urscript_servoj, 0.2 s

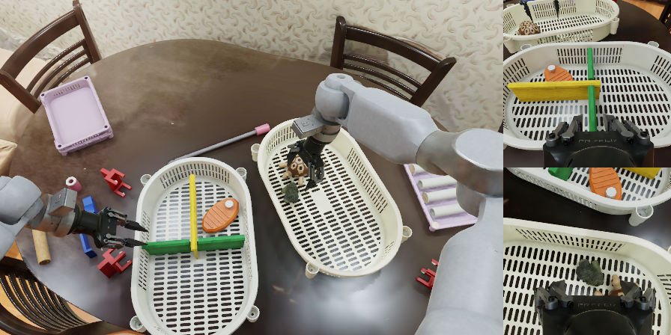R joints 13 46 -72 59 17 2 -69, 550 -311 91, -5 25 -97, 98 19 0, 88. L joints -1 -42 61 -70 -37 -3 67, 488 113 130, -15 -68 -72, -98 22 0, 33. Camera 66 -25 1026, 50 -16 -85, -30 -95 0
servoj([0.2246, 0.8074, -1.2547, 1.0379, 0.2991, 0.0402, -1.2062]) # right
rq_move(34) # right
servoj([-0.0216, -0.7384, 1.0571, -1.2281, -0.6396, -0.0587, 1.1624]) # left
rq_move(173) # left

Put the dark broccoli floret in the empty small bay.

servoj([0.2233, 0.8074, -1.2533, 1.0365, 0.3010, 0.0402, -1.2062]) # right
rq_move(38) # right
rq_move(172) # left
